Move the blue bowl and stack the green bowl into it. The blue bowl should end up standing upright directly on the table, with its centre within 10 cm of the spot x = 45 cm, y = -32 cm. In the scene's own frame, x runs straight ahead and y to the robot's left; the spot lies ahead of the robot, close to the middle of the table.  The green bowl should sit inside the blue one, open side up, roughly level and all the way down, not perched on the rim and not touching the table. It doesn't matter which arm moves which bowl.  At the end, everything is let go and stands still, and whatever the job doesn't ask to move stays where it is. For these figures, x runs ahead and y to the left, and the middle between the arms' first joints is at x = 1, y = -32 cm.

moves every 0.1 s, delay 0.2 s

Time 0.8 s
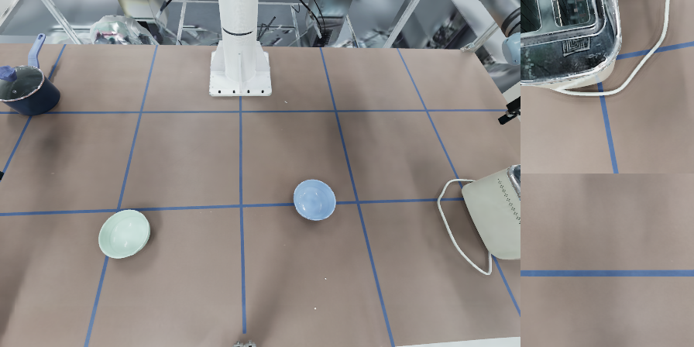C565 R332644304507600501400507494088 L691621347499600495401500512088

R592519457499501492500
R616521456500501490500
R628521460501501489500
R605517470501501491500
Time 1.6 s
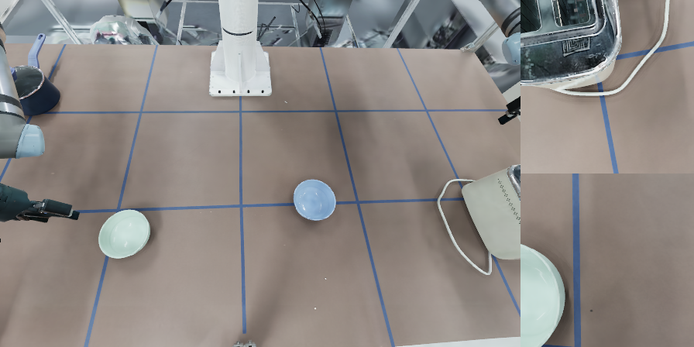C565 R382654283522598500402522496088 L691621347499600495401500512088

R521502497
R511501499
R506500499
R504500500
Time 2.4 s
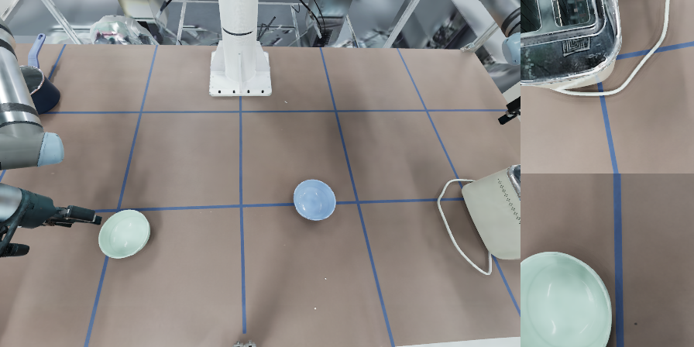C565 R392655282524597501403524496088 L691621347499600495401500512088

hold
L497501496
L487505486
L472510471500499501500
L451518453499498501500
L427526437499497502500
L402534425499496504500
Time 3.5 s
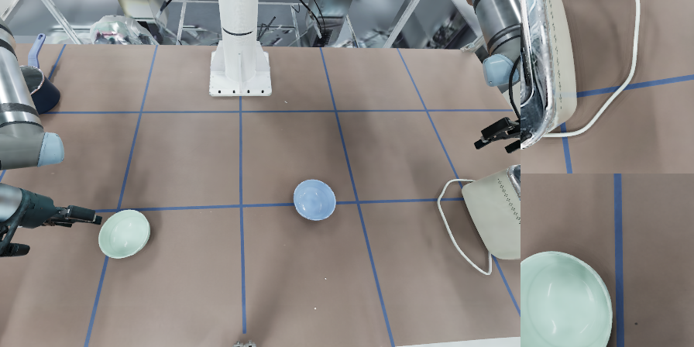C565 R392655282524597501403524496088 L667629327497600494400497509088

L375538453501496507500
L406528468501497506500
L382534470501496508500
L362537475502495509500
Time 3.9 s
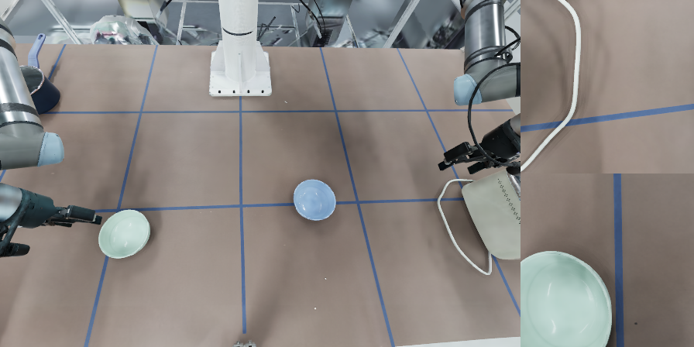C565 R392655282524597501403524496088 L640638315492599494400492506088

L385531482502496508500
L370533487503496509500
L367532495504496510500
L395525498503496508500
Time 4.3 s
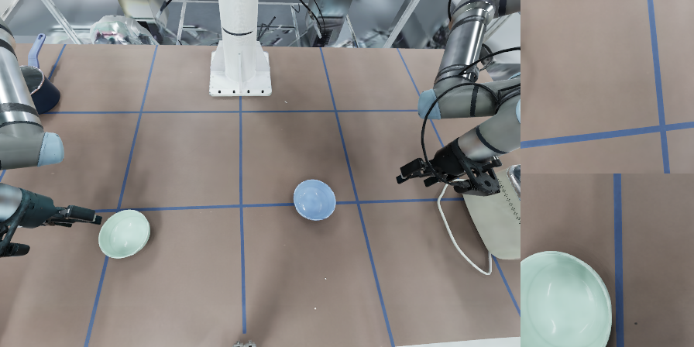C565 R392655282524597501403524496088 L611646309485599495401485502088

L395523503504496508500
L407519506504497507500
L423515507503497505500
L445510505502498504500
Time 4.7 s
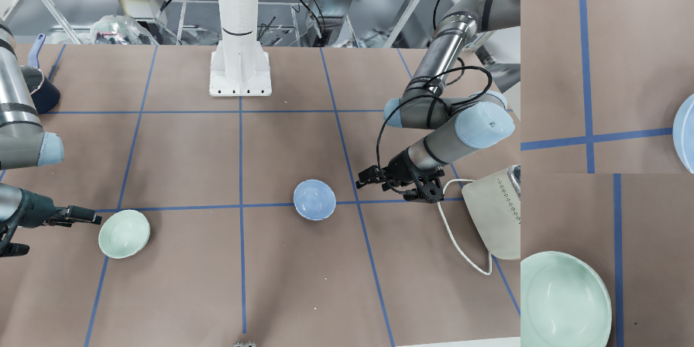C565 R392655282524597501403524496088 L585652309479598498402479498088

L466506504
L482503502
L491502501
L495501500
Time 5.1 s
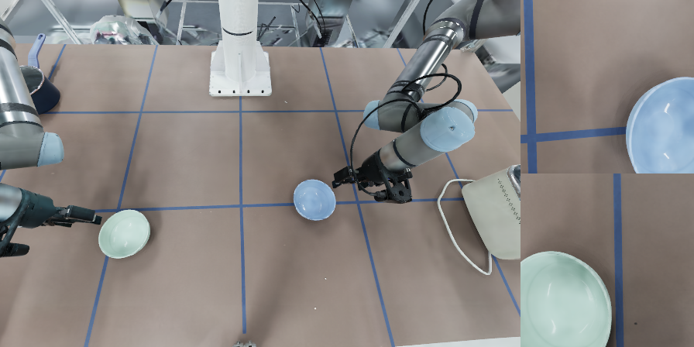C565 R392655282524597501403524496088 L572655310476597499403476496088

L497501500
hold
hold
hold
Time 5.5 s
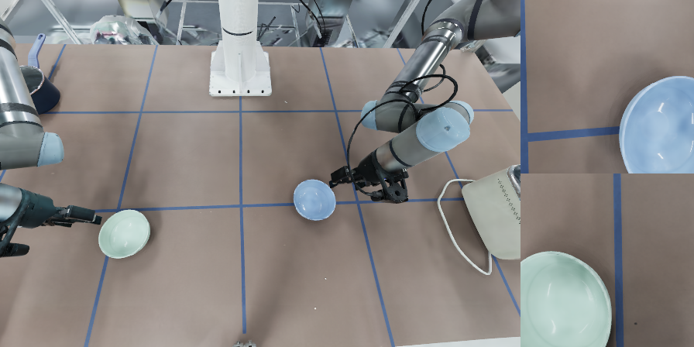C565 R392655282524597501403524496088 L571655310475597499403475496088

hold
hold
R504502496500500500460 L499503496500500500460
R507504492500500500460 L497506492500500500460
R509506489500500500460 L495509489500500500460
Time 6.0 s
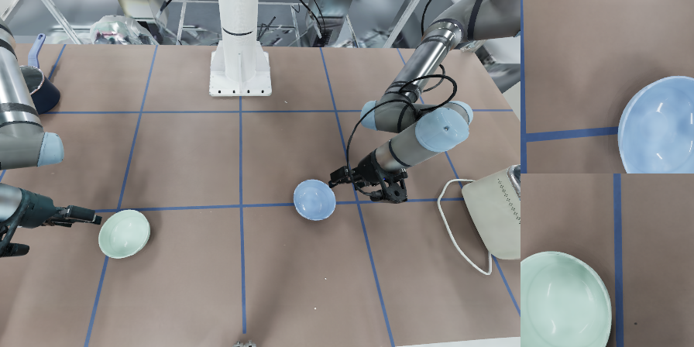C565 R392655282524597501403524496088 L571655310475597499403475496088

R511508488 L494510487
R511509488500500500462 L494510487500500500466
R511509489500500500476 L494510487500500500481
R509507491500500500491 L495508490500500500494
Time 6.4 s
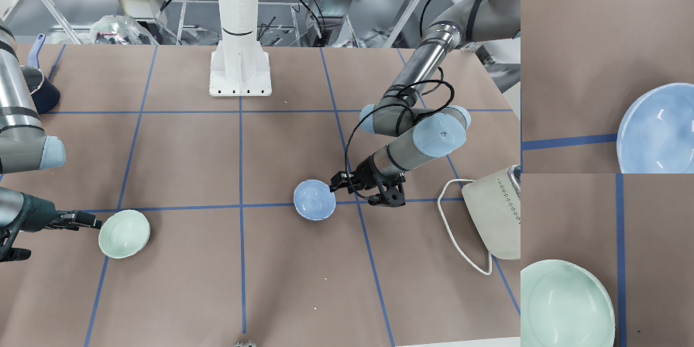C565 R393656279524597501403524497051 L570657308475597499403475496048

R508508494500500500495 L496508493500500500495
R506509496 L496509495
R505510498 L497509497
R505510499 L497510498
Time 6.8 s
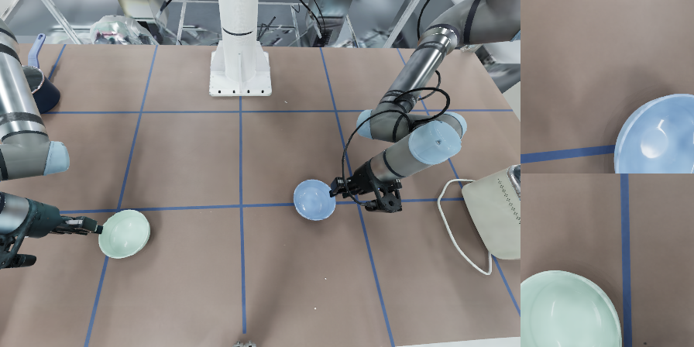C565 R395658277524597501403524497042 L568659305475597499403475496043

R504510500 L498509498
R504510500 L498509499
R504509500 L498508499
R504508500 L498507499
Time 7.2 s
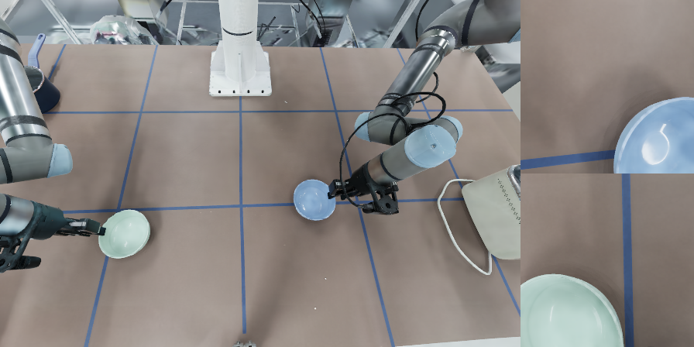C565 R396660276524597501403524497042 L568661305475597499403475496043

R504507500 L498506499
R503507500 L498506499
R503506500 L499505499
R503506500 L499505499
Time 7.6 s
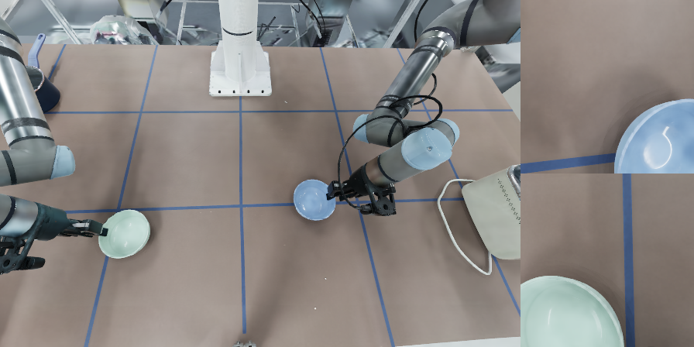C565 R396662276524597501403524497042 L567663305475597499403475496043

R503506500 L499504499
R503505501 L499504499
R503505501 L499504500
R503505501 L499504500
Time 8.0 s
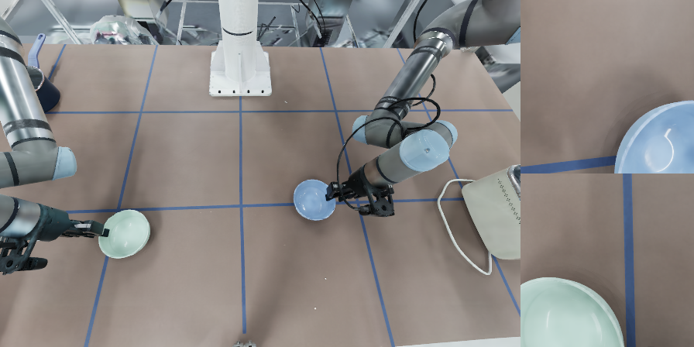C565 R397663276524597501403524497042 L567664304475597499403475496043

R503505500 L499504500
R503505500 L499504500
R503505500 L499504499
R503505500 L499504499
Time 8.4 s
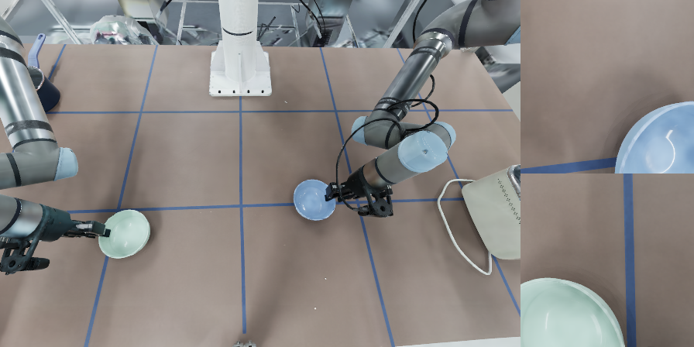C565 R397664276524597501403524497042 L567665304475597499403475496043

R502505501 L499504499
R502504501 L499503500
R502503501
R502502501
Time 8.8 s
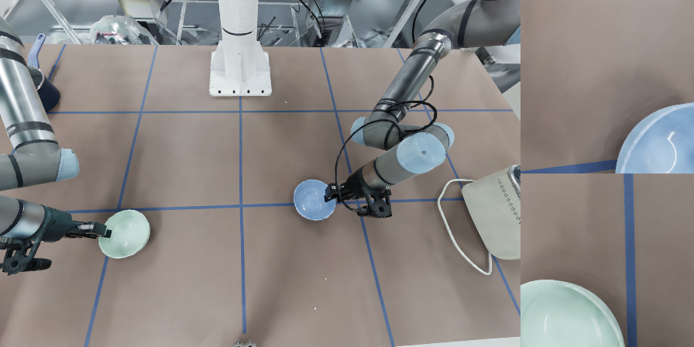C565 R397665276524597501403524497042 L567666304475597499403475496043

R502502501
R502501501
hold
hold
hold
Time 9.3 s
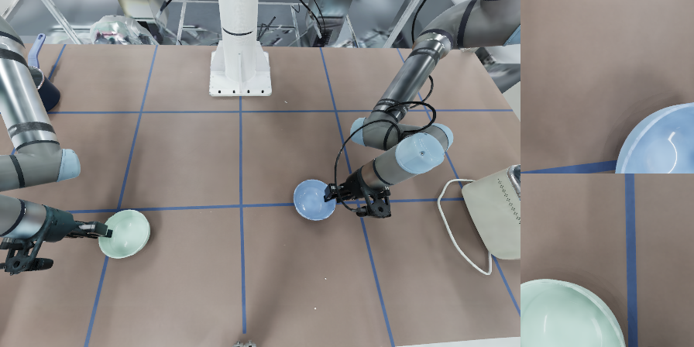C565 R397665276524597501403524497042 L567666304475597499403475496043

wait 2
R499500500500500500460 L500500500500500500460
R499500500500500500460 L500500500500500500460
R500500500500500500460 L500500500500500500460
hold
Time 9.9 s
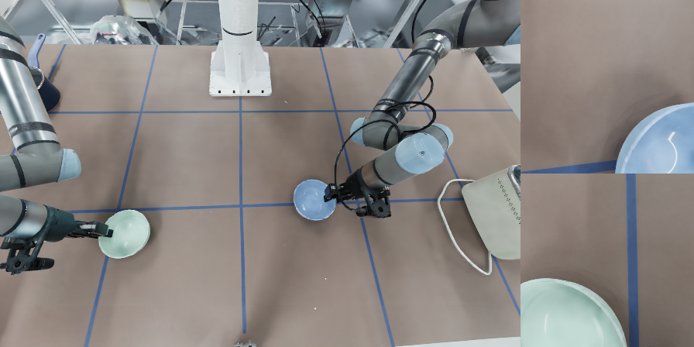C565 R398665276524597501403524497042 L567666304475597499403475496043

R500500500500500500465 L500500500500500500469
R500501500500500500480 L500500500500500500484
R500501500500500500494
hold
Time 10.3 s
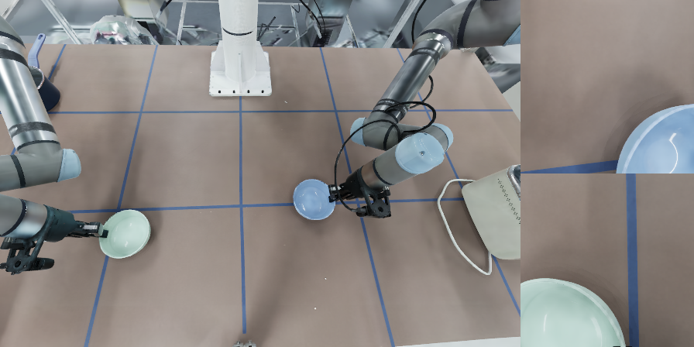C565 R398665276524597501403524497003 L567666304475597499403475496004

R500495500 L500495500
R500489500 L499489500
R501483501 L499483501
R500482501 L499481500
R500480502 L499479501
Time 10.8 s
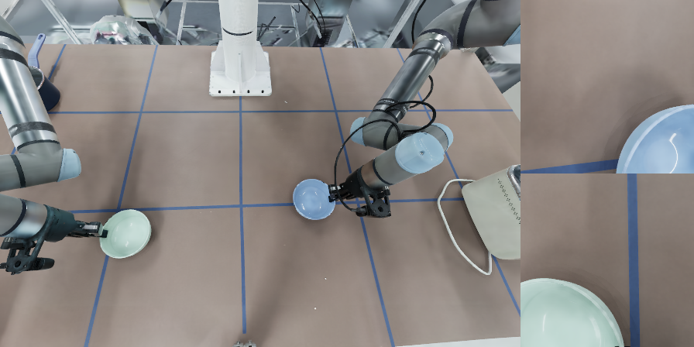C565 R398664276524597501403524496003 L566665305475597499403475496003

R502479503 L498479502
R503478504 L496478503
R504477505 L496477504
R505476506 L495476504
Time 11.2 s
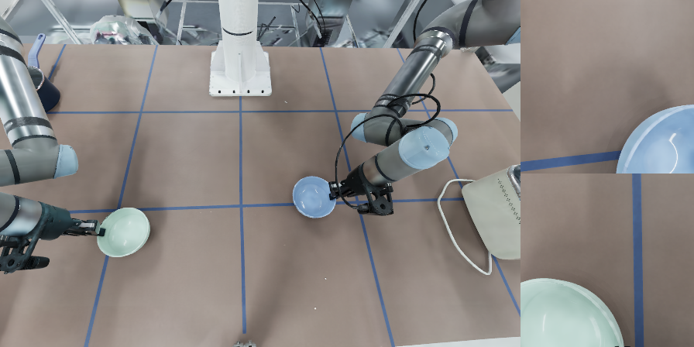C565 R399659277524597501403524496003 L565660305475597499403475496003

R505476506 L495476504
R504479505 L496479503
R502485504 L498484502
R501490502 L499490501
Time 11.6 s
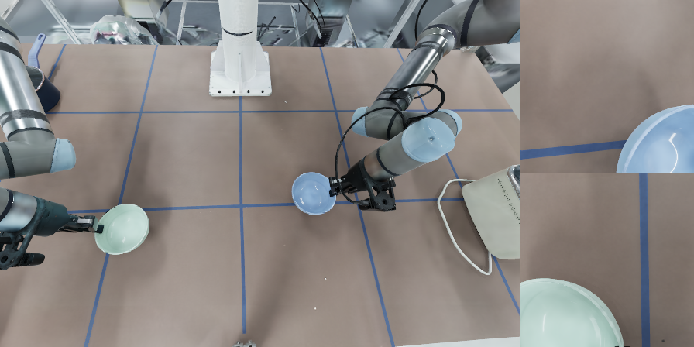C565 R401654278524597501403524496003 L563655306475597499403475496003

R499494501 L501494501
R499497500 L501497500
R498498500 L502498500
R498499500 L502498499
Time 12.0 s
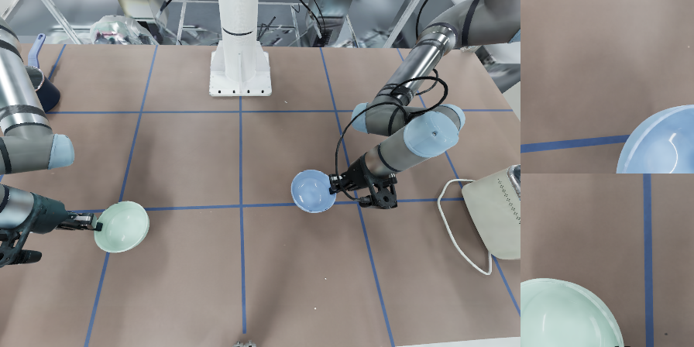C565 R401652278524597501403524496003 L563653306475597499403475496003

R498499500 L502499499
L502499499
hold
hold
hold
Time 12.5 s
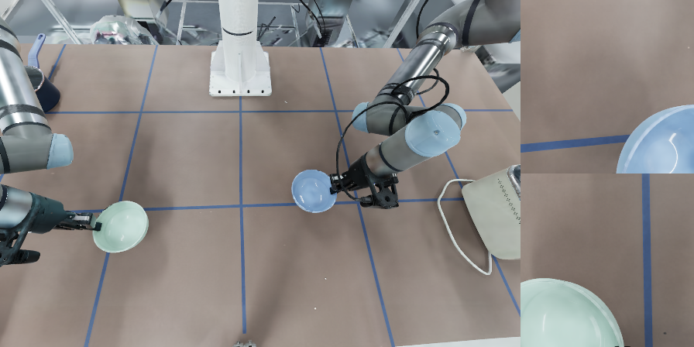C565 R401651278524597501403524497003 L563653306475597499403475496003

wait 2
L482502508
L440507529500501499497
L388510559
L394509556
L366506580
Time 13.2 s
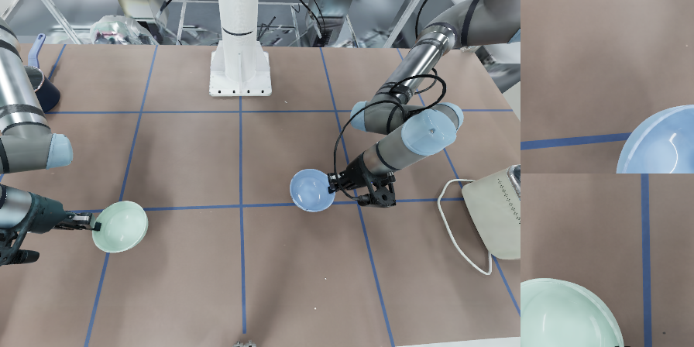C565 R401651278524597501403524497003 L556653310476597499403476496003

L398503564
L389499577
L418497559
L428496556500500501497
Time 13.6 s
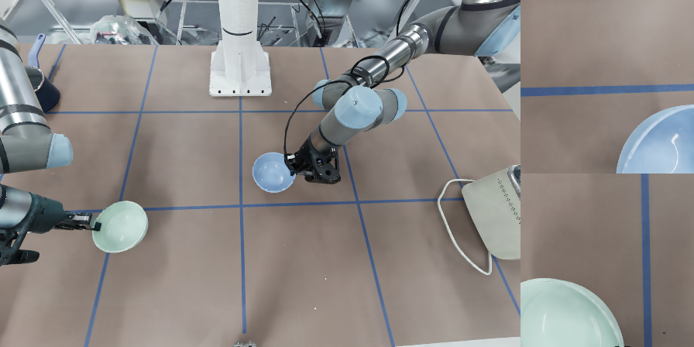C565 R401651278524597501403524497003 L528655326476597499403476497003

L451496539
L468497526
L481498515
L489499508
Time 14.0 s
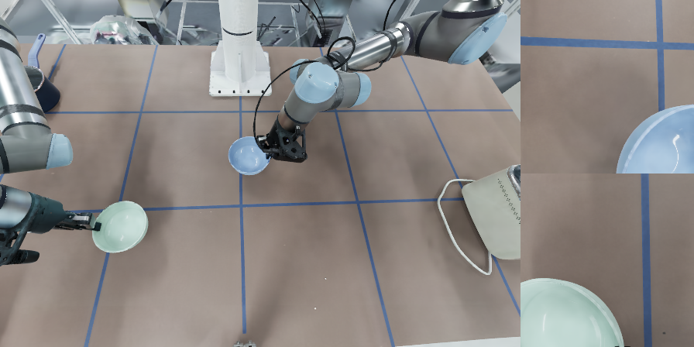C565 R401651278524597501403524497003 L513654338476597499403476497003

L494499504
hold
hold
L503500497
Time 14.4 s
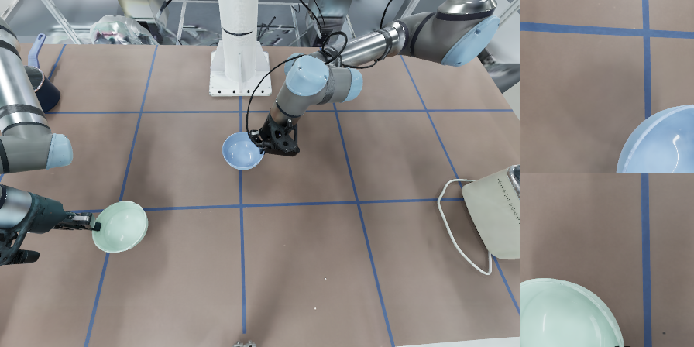C565 R401651278524597501403524497003 L509654341476597499403475497003

L504500497
L504500497
L504500497
L503501498
L502501499
L501502500
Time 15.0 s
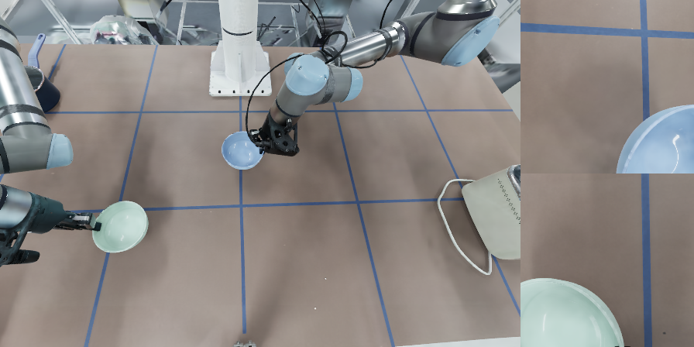C565 R401651278524597501403524497003 L510654340475597499403475497003

L501501500
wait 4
L497504502
L495508503
L494512503
L492514505
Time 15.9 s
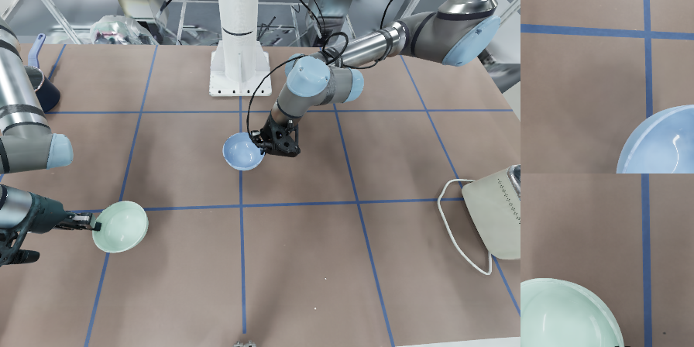C565 R401651278524597501403524497003 L510654340476597499403476496003

L492514504
L492513504
L492512504
L493510504
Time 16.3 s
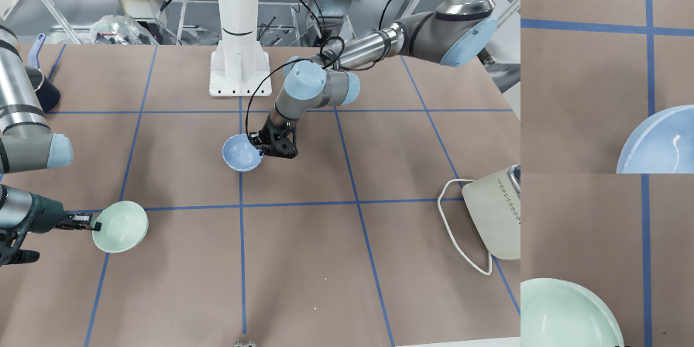C565 R401651278524597501403524497003 L509658341476597499403476496003

L494509503
L495508503
L496508502
L496508502
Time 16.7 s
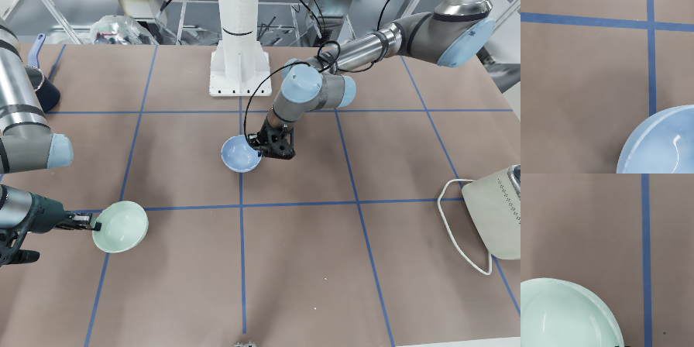C565 R401651278524597501403524497003 L508660341476597499403476496003

L497507502
L497507502
L497506502
L497505502
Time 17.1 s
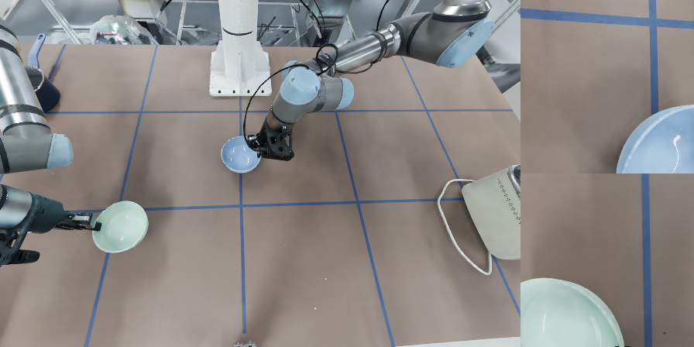C565 R401651278524597501403524497003 L508662341476597499403476496003

L497505501
L497504501
L497504501
L497504501
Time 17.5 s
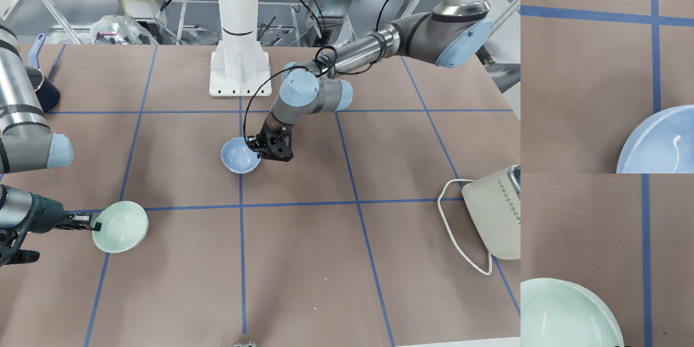C565 R401651278524597501403524497003 L508664341476597499403476496003

L497504502
L497504502
L497504502
L497504502
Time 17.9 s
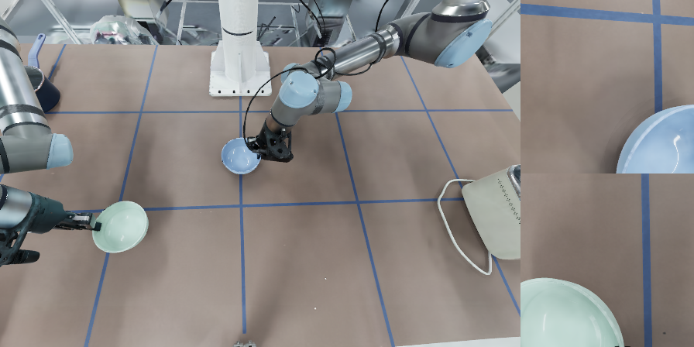C565 R401651278524597501403524497003 L508665341476597499403476496003

L497504501
L496504501
L496502501
L497501501
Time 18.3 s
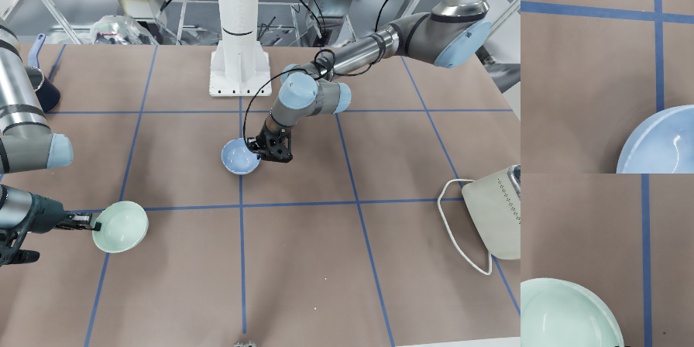C565 R401651278524597501403524497003 L508666342476597499403476496003

L497501501
L497500501
L497500502
L497500502
L498500501
hold
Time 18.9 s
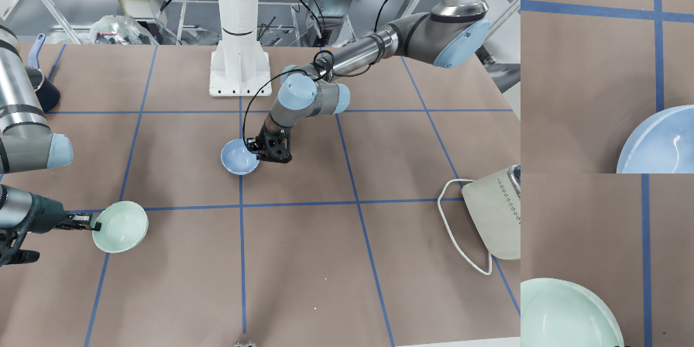C565 R401651278524597501403524497003 L507666342476597499403476497003

hold
hold
hold
L501499500500499500540
L501498500500499500540
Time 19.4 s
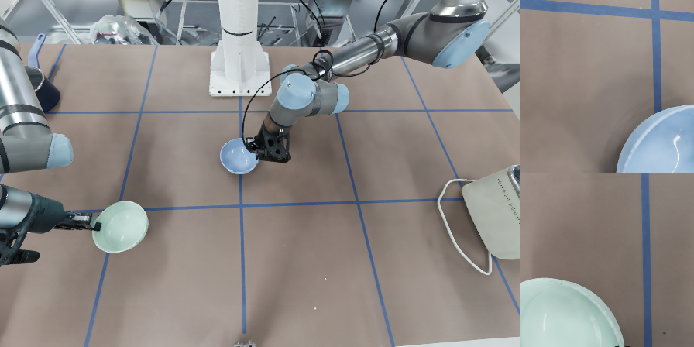C565 R401651278524597501403524497003 L507666342476597499403476497003

L503492500500500500540
L504486500500500500540
L506482500500500500540
L511481499500500500540
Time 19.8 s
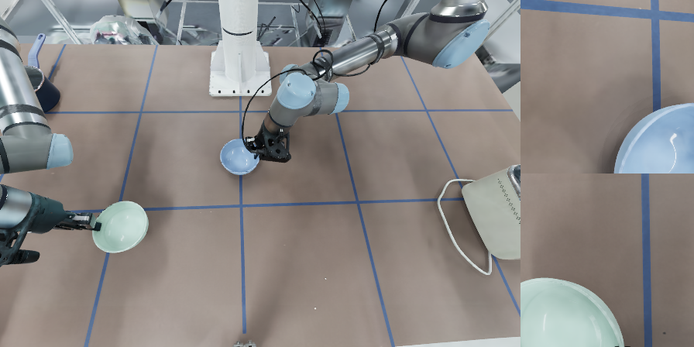C565 R401651278524597501403524497003 L506665342475597499403475496028

L515481499500500500540
L518483500500500500540
L521483500500500500537
L522484500500500500524
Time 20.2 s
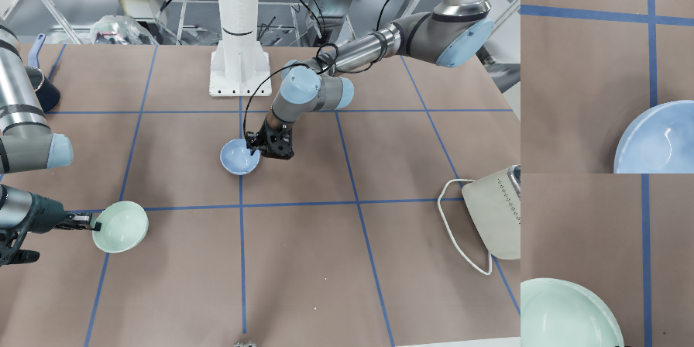C565 R401651278524597501403524497003 L509661342475597499403475496064

L521485500500500500510
L521486500500500500505
L521486500
L521485500
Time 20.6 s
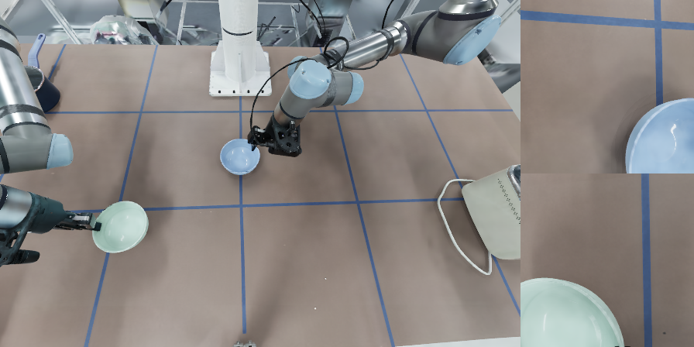C565 R401651278524597501403524497003 L513657342475597499403475497088

L522485500
L522485500
L522485500
L521486500
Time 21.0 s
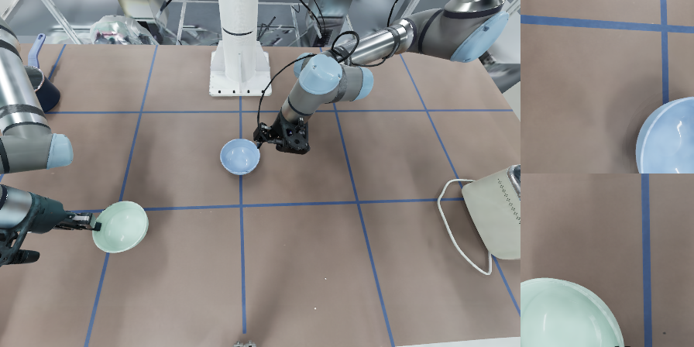C565 R401651278524597501403524497003 L518654343475597499403475497088

L521486500
L521486500
L521485500
L521485500
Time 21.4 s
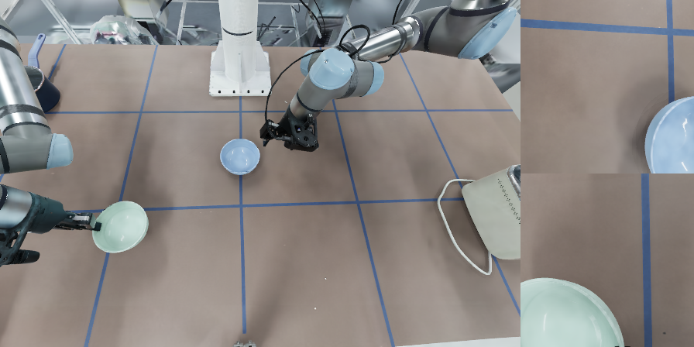C565 R401651278524597501403524497003 L522650343475597499403475497088

L522485500
L521486500
L516489500
L511492499
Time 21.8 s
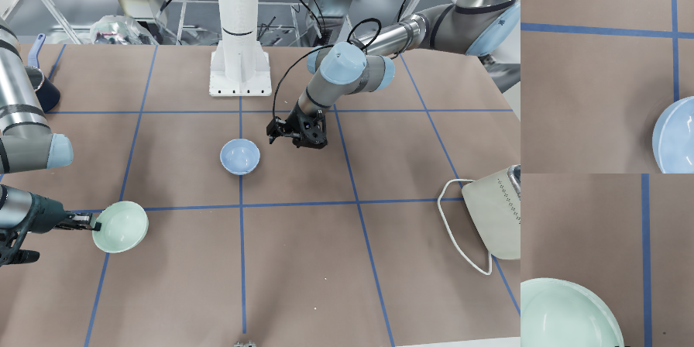C565 R401651278524597501403524497003 L527647343475597499403475497088

L507495499
L504497499
L503499499
L503499499
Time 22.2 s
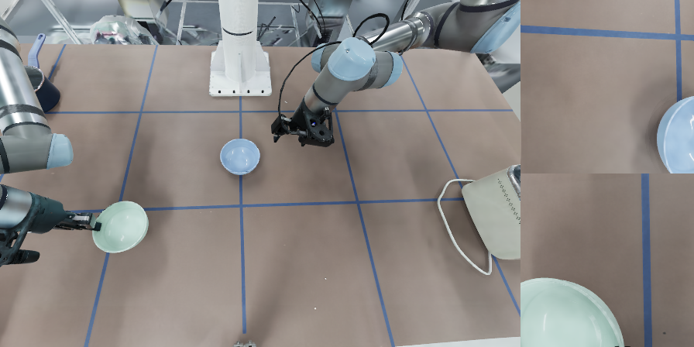C565 R401651278524597501403524497003 L529645343475597499403475497088

L502500499
hold
hold
hold
hold
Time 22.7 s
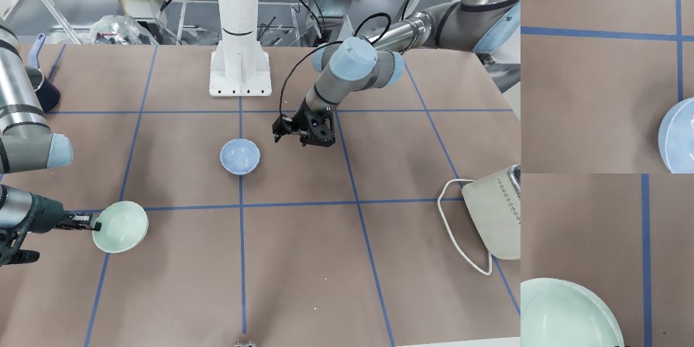C565 R401651278524597501403524497003 L530645343475597499403475497088

R510500505
R538501520500499501497
R576502544
R616500574500499503497
R602499566
R622493591
R590493571
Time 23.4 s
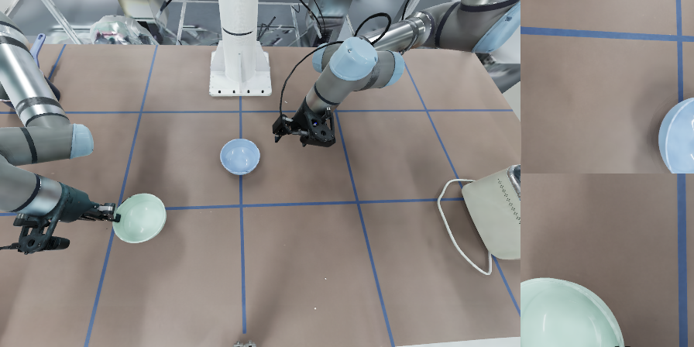C565 R420652289523597501403523496003 L530645343475597499403475497088

R606485596
R579487575
R591479597500500499498
R567483575
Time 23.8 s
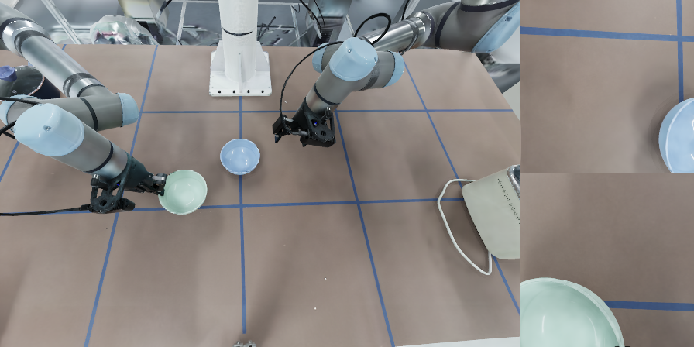C565 R444650309522598501402522496003 L530645343475597499403475496088

R572476590500500498498
R567473592500500497498
R557474582
R541480561
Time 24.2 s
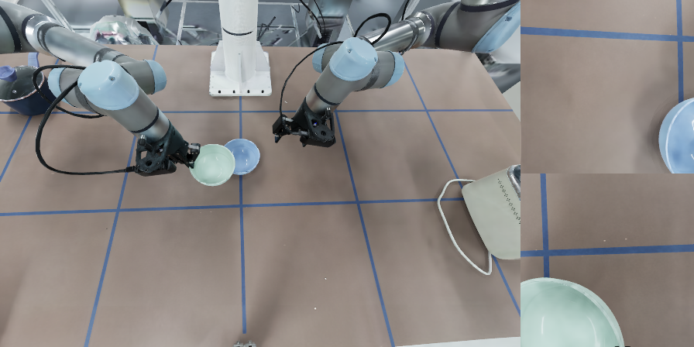C565 R462645329523597501403523496003 L530645343475597499403475496088

R525487538
R513493521
R506497510
R503498505
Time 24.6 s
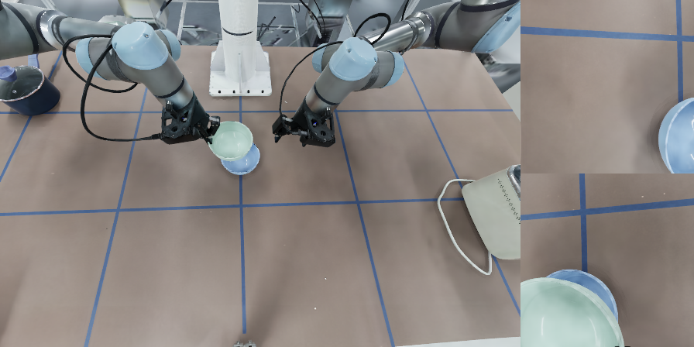C565 R471640343524597501403524496003 L530645343475597499403475497088

R502499503
R501500502
hold
hold
